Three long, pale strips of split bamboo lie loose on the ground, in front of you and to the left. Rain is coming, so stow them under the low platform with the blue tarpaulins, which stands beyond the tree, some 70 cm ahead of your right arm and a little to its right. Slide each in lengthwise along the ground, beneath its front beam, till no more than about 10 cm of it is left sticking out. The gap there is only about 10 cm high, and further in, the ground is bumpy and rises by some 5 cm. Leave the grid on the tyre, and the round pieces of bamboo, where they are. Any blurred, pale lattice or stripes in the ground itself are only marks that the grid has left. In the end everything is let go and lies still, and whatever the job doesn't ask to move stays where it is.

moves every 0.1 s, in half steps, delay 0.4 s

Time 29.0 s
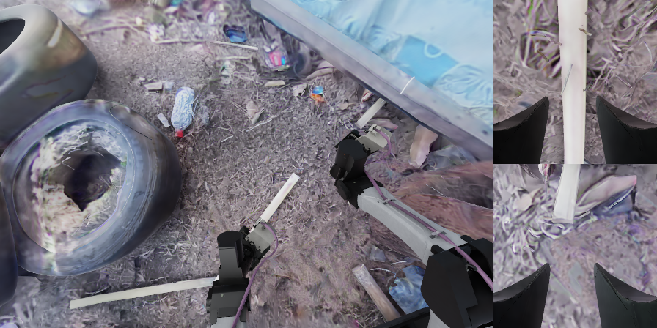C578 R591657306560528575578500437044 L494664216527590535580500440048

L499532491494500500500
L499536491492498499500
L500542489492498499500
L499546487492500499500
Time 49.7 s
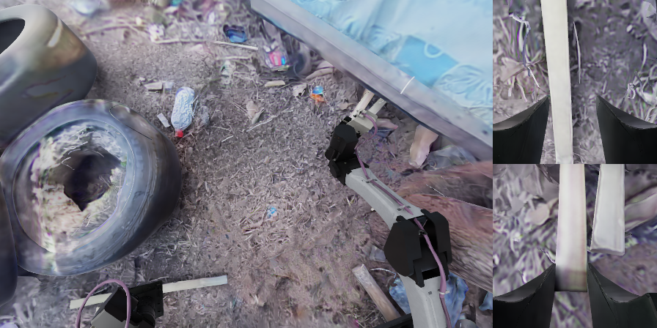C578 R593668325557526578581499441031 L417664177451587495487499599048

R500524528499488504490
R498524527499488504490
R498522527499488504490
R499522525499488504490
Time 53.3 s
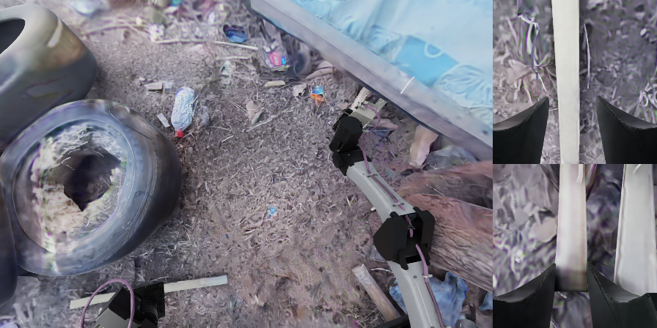C578 R596671334552526581584499446030 L417667174450586491485501599048

R502494501 L501520496
R500494500 L502518494
R500494500 L502518494
R500494500 L500518496
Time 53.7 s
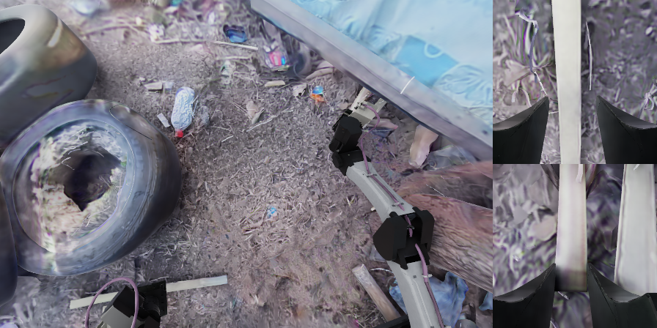C578 R596672334552526581584499446030 L417670174450586491485502599048

R502494501 L500516496
R502494501 L502518494
R502494501 L500518496
R500494500 L500516496
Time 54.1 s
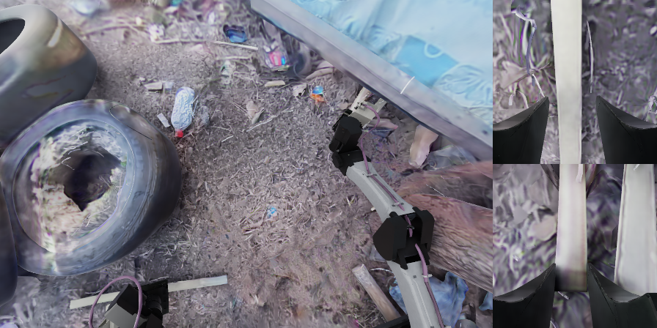C578 R596672334552526581584499446030 L417673174450586491485501599048

R500496500 L500518494
R502496501 L500518496
R502496501 L501516496
R500496500 L502518494
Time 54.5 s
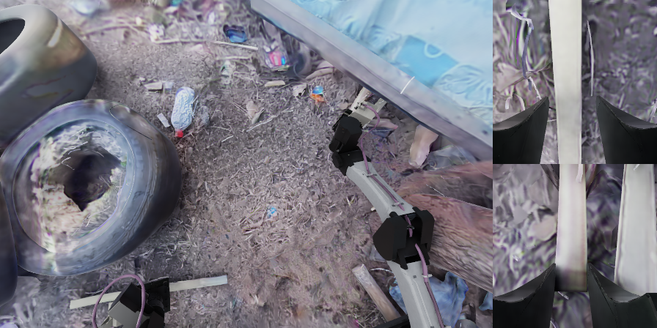C578 R596672334552526581584499446030 L417675174450586491485502599048

R500496500 L501518496
R500496500 L501516496
R502496501 L502512494499498497494
R500496500 L501506496498498499494
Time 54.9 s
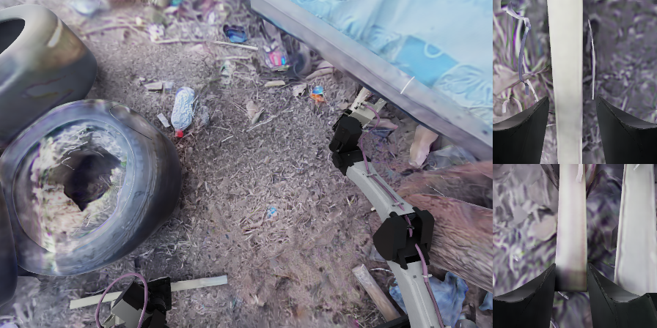C578 R596672334552526581584499446030 L417677174450586491485502599048

R500496500 L499504497
hold
R502496501
R502496501
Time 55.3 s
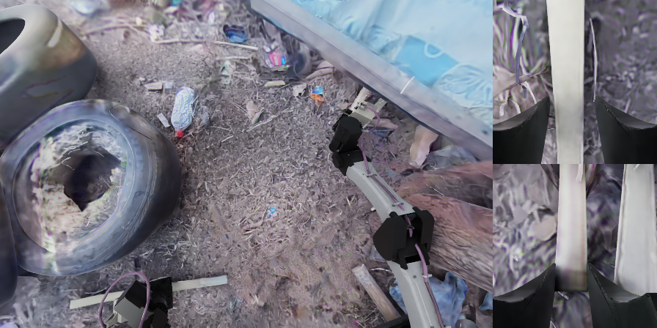C578 R596672334552526581584499446030 L417679174450586491485502599044

R500496500500502500514 L498498499500498500460
R500496500500500500510 L498498499500498500460
R502496501500502500508 L497498501500498500474
R499496504 L496498500500500500473
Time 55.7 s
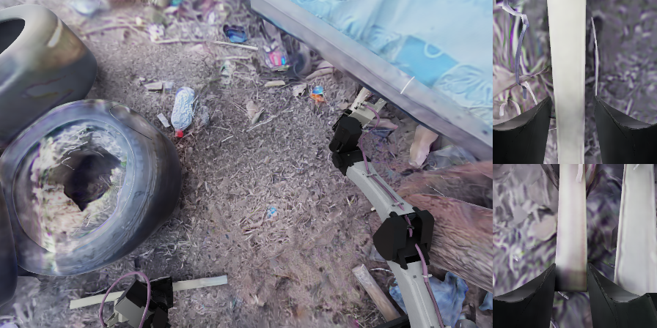C578 R596672334552526581584499446030 L418680173451587491485502599043

R496494505 L496498500500500500473
R495490507 L497498501
R495490507 L497498501
R495492507 L497498501
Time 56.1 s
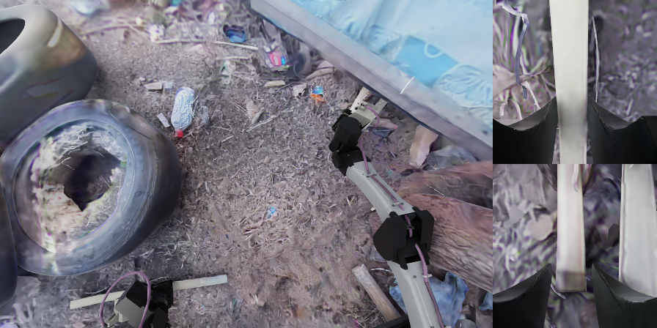C578 R597673334554527580583497445040 L418680173451587490485503599028

R496494505 L496498500
L497498501
R498508499 L497498501
R498508499 L497498503
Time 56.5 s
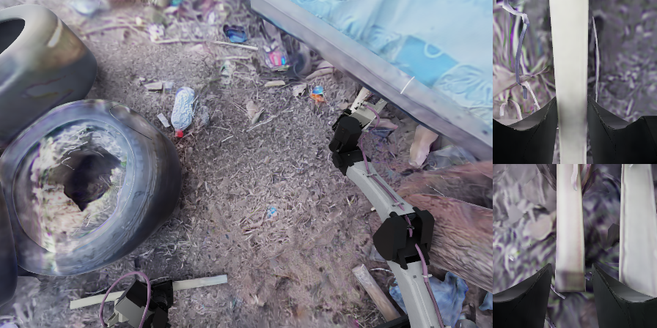C578 R597672334554527580583498445040 L418680173451587490485503599028

R498508499 L497498503
R498506499 L497498503
R498506499
R498506499
R499506497
R501506498
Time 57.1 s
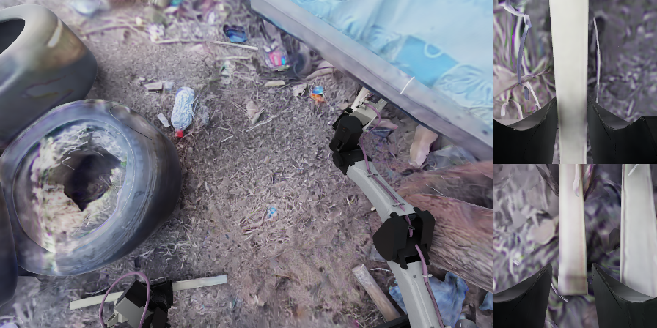C578 R597671334554526580583499445040 L417680173451587490485503599028

R501506498
R501506498
R501506498
R501504498
R501504498
R501506498
R501506498
R501504498
R501506498
R501504498
R501504498
R501504498
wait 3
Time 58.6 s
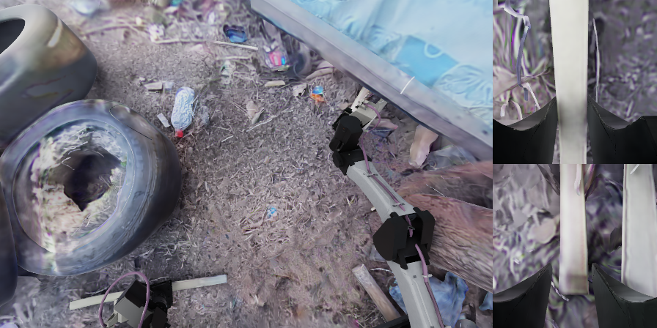C578 R596671334553526580584499445040 L417680173451587490485503599028

R483486487499498502500 L500480500
R468470473497496501500 L500460500
R453442461497494503500 L499442502
R442418456500490504500 L496424505505500504490
R444408451506488507500 L507416505508504507490
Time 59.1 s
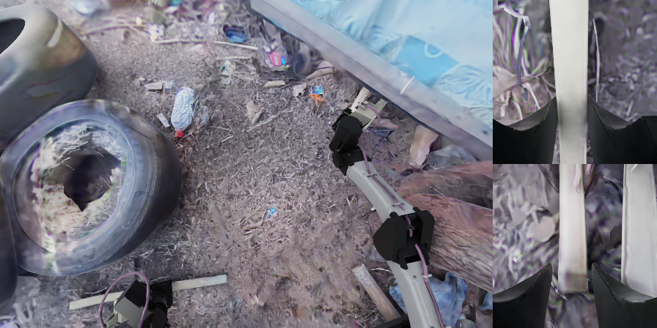C578 R597673334553527580584498445040 L417680173451587490485503599028

R451402445508488507500 L523416500510506508490
R463400458510490506500 L533434493507508505490
R468404462512488507500 L561464474501512498490
R469414458510488506500 L585488468500516496490
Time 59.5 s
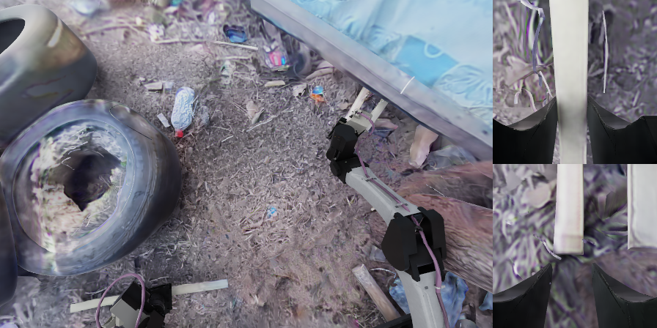C578 R592675324551533580585494448040 L419675172454588487485506599028

R469420447507486505500 L600496463498520495490
R471424470509488505500 L569492477501516498490
R468422471511488504505 L564490479503516499490
R469422464511488504505 L572492474503516499490
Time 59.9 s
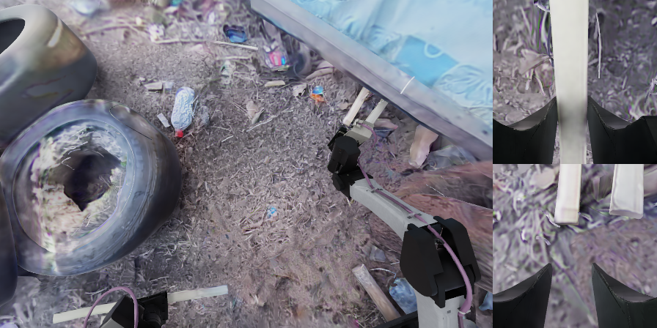C578 R588670313546534582588495453040 L422665170451586492487502599028

R468424449507486503500 L592494467501518496490
R471426470509488504500 L567494476501514498490
R471424470509488504500 L565496476501514498490
R472428461509486504500 L577500467501514498490
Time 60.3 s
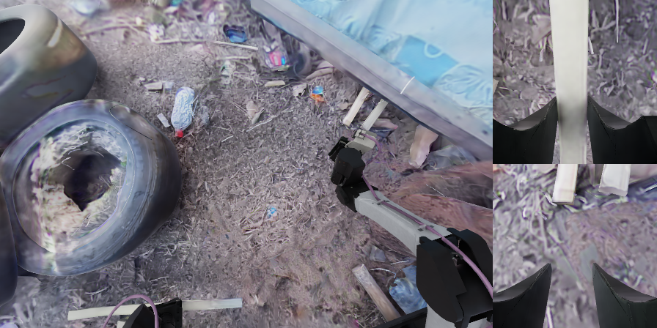C578 R586668304541536584590495457043 L433665166451587495494503600028

R471428448507486503500 L592500460500518496490
R471432470509488504500 L567500470500512496490
R471432470509488504500 L566502472501510496490
R473436460507486503500 L579504468501512496490
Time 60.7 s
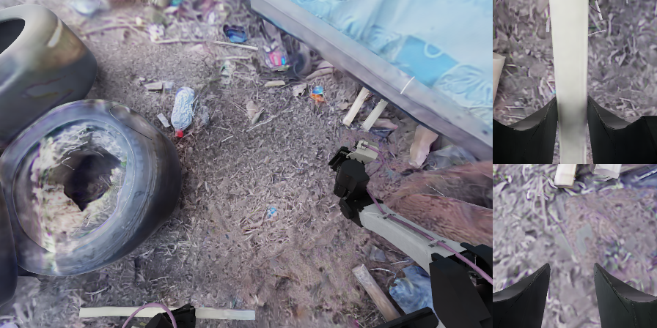C578 R584665295537537585592496462044 L444664163451587499502502600028

R472436444507486503500 L595506459500514496490
R472436468509488504500 L565504469501508498490
R472438466509488504505 L563506475501508498490
R473440458507488503505 L572506474501510498490
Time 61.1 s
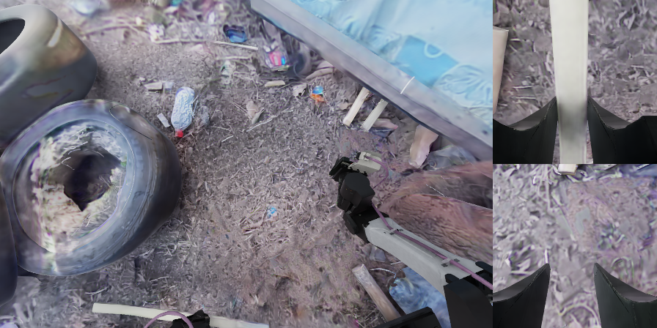C578 R582662286532538587594496467044 L455663159452588503511503599028

R472440444506486502500 L586508471499514497490
R474440467509488504500 L556506477
R474442467509488504500 L554508487501504503490
R476448457507488505500 L564508490499510502490
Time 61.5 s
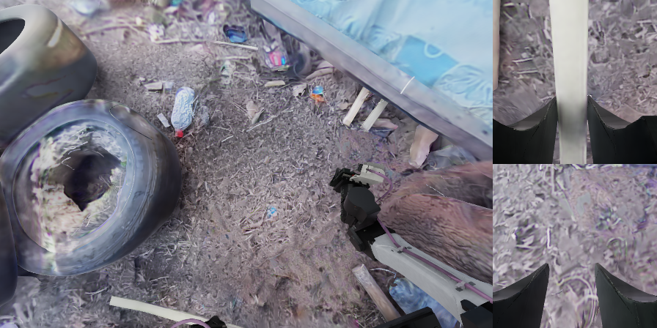C578 R580660277527539588596497472047 L467662156455589508521502598028

R471446442507486505500 L579508494499514502490
R474448462509488505500 L549506495
R476450463507488505500 L543504512503504503490
R477454455507488505500 L547500529503510503490
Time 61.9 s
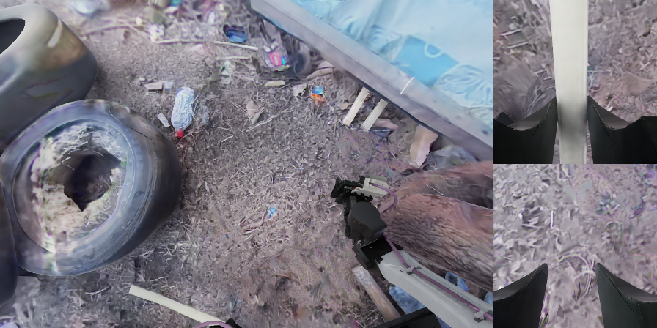C578 R578657268522540589597497477048 L479662156458590512532502595028

R474450441507486505500 L562498545504518501490
R476456461507490505500 L540496535504510501490
R479458460505492504506 L535498543504512501490
R479462449503490503506 L537498555504516501490
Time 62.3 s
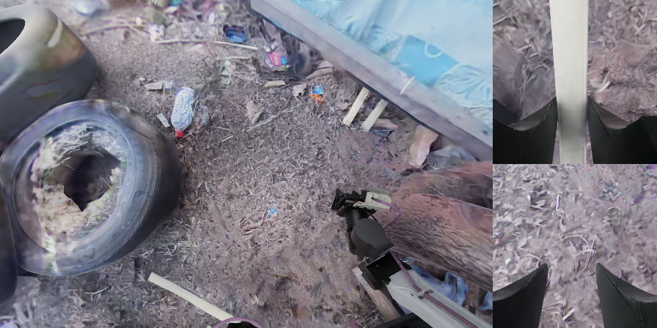C578 R576654259517541590599497483048 L489663156460590515542503591028

R478458436505488504500 L546498569504522501490
R483458461507494505500 L531498546501518503490
R485462460507496505500 L524500548499520502490
R487464450505494504500 L523502556497522501490
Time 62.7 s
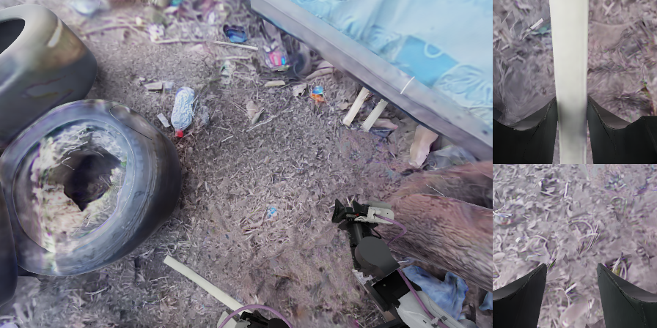C578 R573651250511542590599497490052 L497663163462590519550503586028

R486462437505492504500 L531500576499528502490
R490462460507496505500 L522500549497522501490
R490464460507498505500 L520500548496522500490
R490468449505496504500 L519502557496524500490
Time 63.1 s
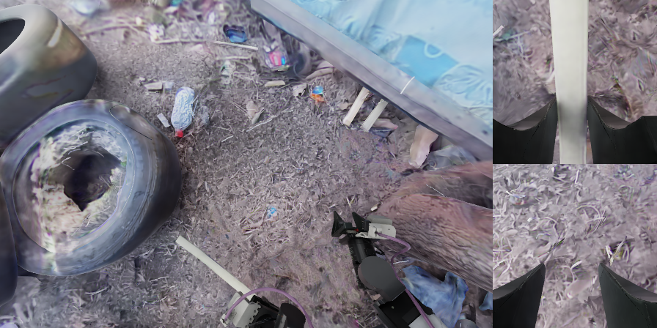C578 R570649241505543590600497496054 L503663174464590524558502582028

R486462437505494504500 L526502577498528499490
R492462460508498507500 L517502551498522499490
R492464460508500507505 L515504551496522500490
R493470450505498504505 L515504557496522500490
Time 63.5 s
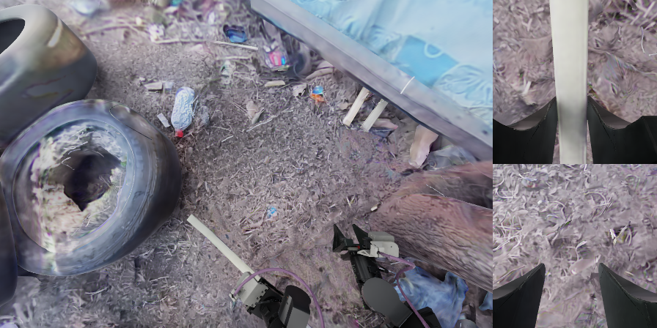C578 R568647232499544590600497502054 L507663184466590528566502575028

R489468438505494504500 L521504574496526500490
R494466461508500507500 L515502551496520500490
R494466461507500509500 L514502553498520499490
R493470450506500507500 L516504560496522499490
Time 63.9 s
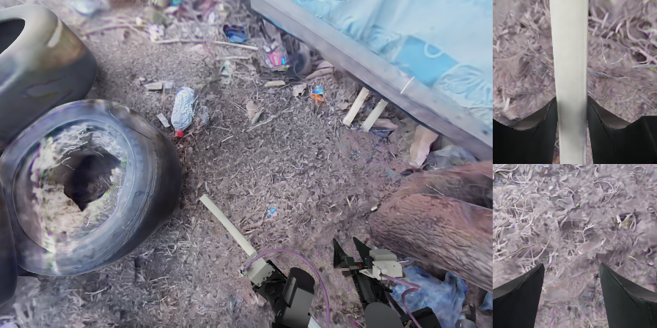C578 R565645222494545589600497508057 L511663196470590531574501567028

R489464440505496508500 L520504576496524500490
R490464464508502512500 L515504551496520500490
R487460467509504514500 L514504548496520500490
R482460457508502512500 L515506555494522500490
